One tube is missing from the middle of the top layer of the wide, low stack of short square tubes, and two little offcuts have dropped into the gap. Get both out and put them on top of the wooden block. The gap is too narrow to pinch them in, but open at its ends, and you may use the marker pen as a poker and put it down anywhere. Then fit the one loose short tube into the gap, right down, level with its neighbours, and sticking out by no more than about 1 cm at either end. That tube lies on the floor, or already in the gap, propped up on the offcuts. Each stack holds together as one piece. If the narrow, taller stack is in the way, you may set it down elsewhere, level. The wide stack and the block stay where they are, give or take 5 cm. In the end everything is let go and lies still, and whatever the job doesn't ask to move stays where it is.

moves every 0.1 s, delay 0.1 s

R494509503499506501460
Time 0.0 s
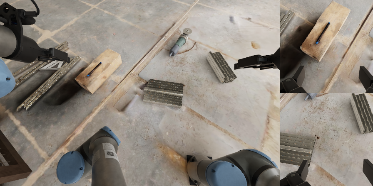C563 R597588321500588548600501498087 L417588332504588548600498495088

R487518505498512503460
R474537511495524506460
R466549514493531508474
R458559518491538510489
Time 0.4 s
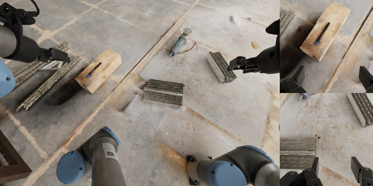C563 R591596323505590544597506478050 L417588332504588548600498495088

R457560518491539510500
R456561518491540510500
R456561518492539510500
R456561518492539510500
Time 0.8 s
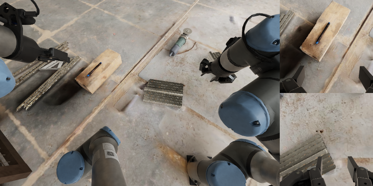C563 R576618330511595529574512433044 L417588332504588548600498495088

R456562518492540510500
R456561518491540510500
R455560518492540511500
R455558518492538510500
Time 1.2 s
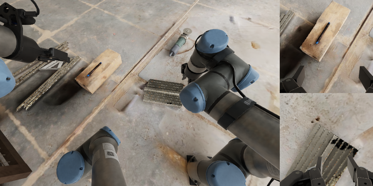C563 R561638335510598515536510407044 L417588332504588548600498495088

R457558517492538510500
R466545514493529507500
R476533510495522506500
R489514505498510503500
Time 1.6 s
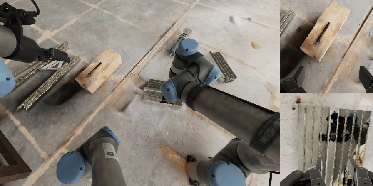C563 R545659342502600501487501401044 L417588332504588548600498495088

R495506502499504501500
hold
hold
hold
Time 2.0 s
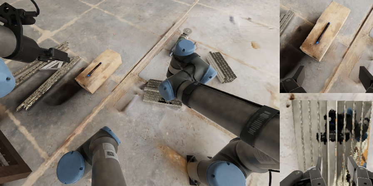C563 R543662342500600500481500402044 L417588332504588548600498495088

hold
R498513501
R496526502500500498500
R497537501
R498539500
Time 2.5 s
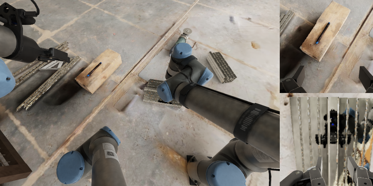C563 R542667343501600500481500402044 L417588332504588548600498495088

R500529500
R500518500
R500506500
R500503499
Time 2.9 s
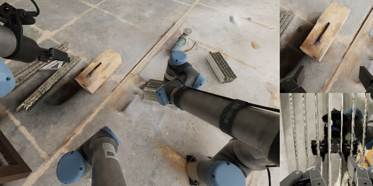C563 R542677343502600500481500402044 L417588332504588548600498495088

R500501500500500499460
R500500500500500499460
R501500500500500499462
R500500500500500500477
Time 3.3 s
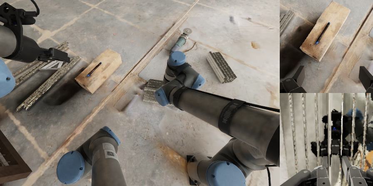C563 R542677343503600500481500402023 L417588332504588548600498495088

R500500500500500500485
R500500500500500500485
R500489500500500500485
R500478500
R500468500
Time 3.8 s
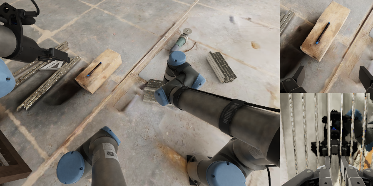C563 R542675343503600499481500402019 L417588332504588548600498495088

R500468500
R500479500
R500491500
hold
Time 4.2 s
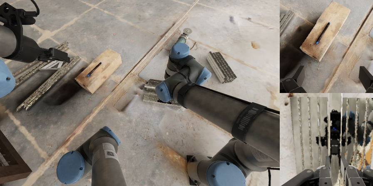C563 R542666343503600499481500402019 L417588332504588548600498495088

hold
R510499497 L508507500499504501500
R519499493 L515513500499508502500
R541499486 L532528501497516504500
R555499481 L543538501496521506500
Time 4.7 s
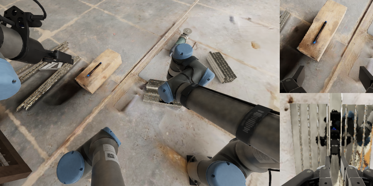C563 R546666341503600499481500402019 L421591333506588547599499488088

R568499477 L553547502495526508500
R568499476 L554548501495526508500
R570499475 L555549501494527507500
R569498476 L555549501494527507500
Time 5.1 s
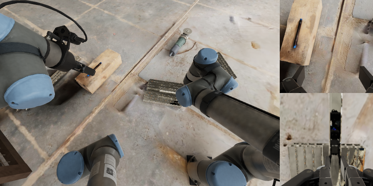C563 R570666333503600499481500402019 L439607333511592538590507458088

R570499476 L554549501494527508500
R570499475 L555549501495527508500
R570499475 L555549501495527508500
R570499475 L555549501495527507500
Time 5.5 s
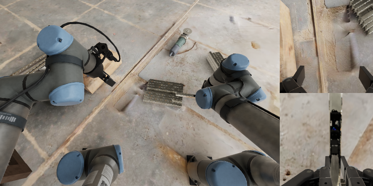C563 R596665325503600500481500402019 L459625334513595527570510429088

R570499475 L554549501494527508500
R570499474 L554549501494527508500
R570499475 L554548501494528508500
R570499476 L555547502495527507500
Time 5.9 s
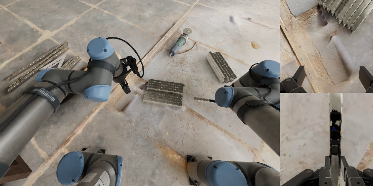C563 R621665316503600499481500402019 L479643335511598515540510409088

R568499477 L554547502495527507500
R566499477 L555548502495527507500
R551499483 L553547502495527507500
R537499488 L551546502495526507500
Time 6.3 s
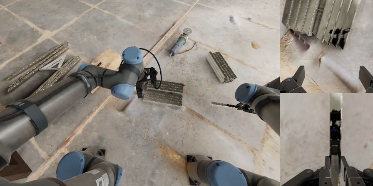C563 R646665307503600499481500402019 L499660335506600506506505400088

R517499495 L539535501496519506500
R507500498 L528525501497514504500
L513511501499506502500
L505505501500503501500
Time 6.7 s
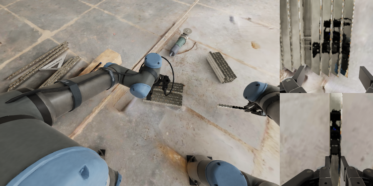C563 R653665305503600499481500402019 L513673336500600500483500401088

hold
hold
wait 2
L500505500
L501510500
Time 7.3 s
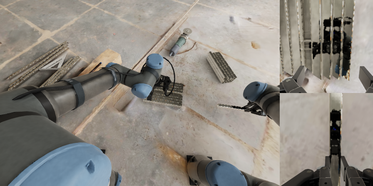C563 R652665305503600500481500402019 L513673336500600500482500402088

L500518499
L500521498
L500522498
L500520499
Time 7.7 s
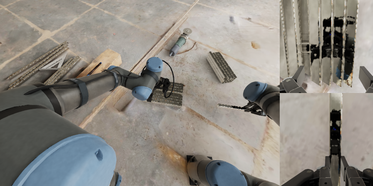C563 R652665305503600500481500402019 L514679336500600501481500402088

L500518500
L499516500
L501511499
L503507498
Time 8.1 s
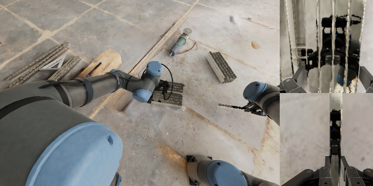C563 R652665305503600500481500402019 L514685336500600500481500402088

L514503496
L524502495
L533500494
L535501493
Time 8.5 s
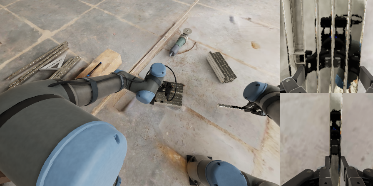C563 R652665305503600500481500402019 L520686335500600500481500402088

L537500492
L537501492
L537500492
L537501493
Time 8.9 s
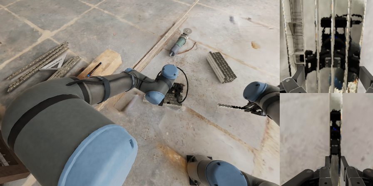C563 R652665305503600500481500402019 L533686332500600500481500402088

L537500492
L537501492
L536501492
L537501493
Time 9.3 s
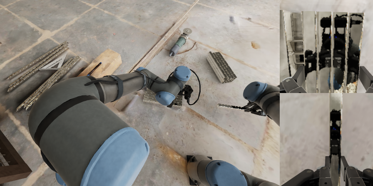C563 R652665305503600500481500402019 L547686329500600500481500402088

L532501493
L528501494
L523501495
L523500496
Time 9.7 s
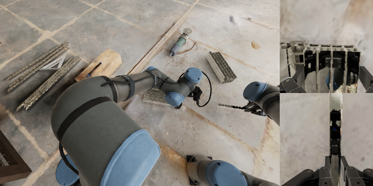C563 R652665305503600500481500402019 L557686327500600500481500402088

L521501496
L520501496
L516496496
L512491497
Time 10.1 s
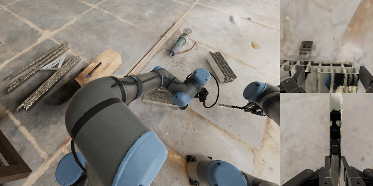C563 R652665305503600500481500402019 L566686326500600500481500402088

L510487498
L511486498
L511479498
L509474499
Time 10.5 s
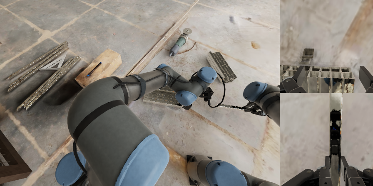C563 R652665305503600500481500402019 L570682325500600500481500402088

L511478513500500500460
L514486526500500500460
L514496533500500500460
L511501530500500500473
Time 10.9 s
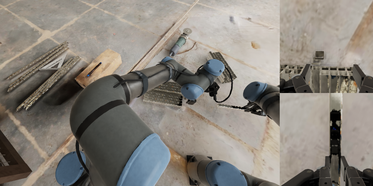C563 R652665305503600500481500402019 L575675330500600500481500402063

L506503518500500500489
L502502508
hold
hold
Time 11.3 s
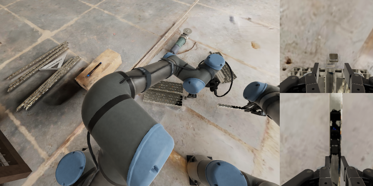C563 R652665305503600500481500402019 L577675336500600500481500402044

L497511499
L495522498
L495532498
L497534499
L499526500
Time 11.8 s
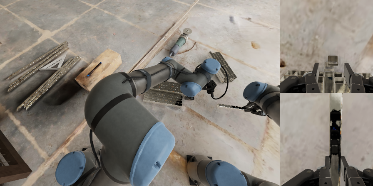C563 R652665305503600500481500402019 L576682336500600500481500402044

L499517500
L499507500
L499504500
L499502501499500500460
